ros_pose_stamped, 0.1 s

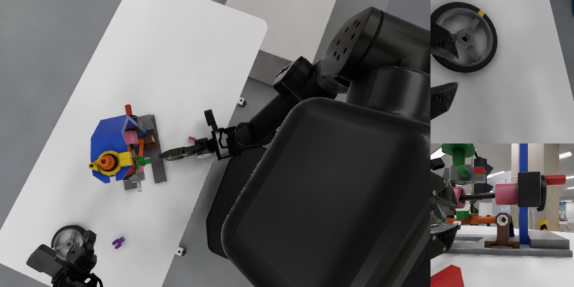R 369 -21 60, 82 57 0, 0 1 -100, 25. L 504 318 52, 48 -21 -85, -37 -93 2, 35. Camera 161 16 958, 7 -16 -98, -93 -38 0
right_pose: {position: {x: 0.3694, y: -0.0208, z: 0.0598}, orientation: {x: -0.625, y: 0.327, z: -0.326, w: 0.629}}
right_gripper: {position: 0.0246}
left_pose: {position: {x: 0.5040, y: 0.3175, z: 0.0523}, orientation: {x: 0.945, y: -0.178, z: 0.266, w: 0.060}}
left_gripper: {position: 0.0348}

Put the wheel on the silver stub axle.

right_pose: {position: {x: 0.3695, y: -0.0207, z: 0.0598}, orientation: {x: -0.625, y: 0.328, z: -0.326, w: 0.629}}
right_gripper: {position: 0.0253}
left_pose: {position: {x: 0.5098, y: 0.3213, z: 0.0515}, orientation: {x: 0.948, y: -0.175, z: 0.262, w: 0.052}}
left_gripper: {position: 0.0344}
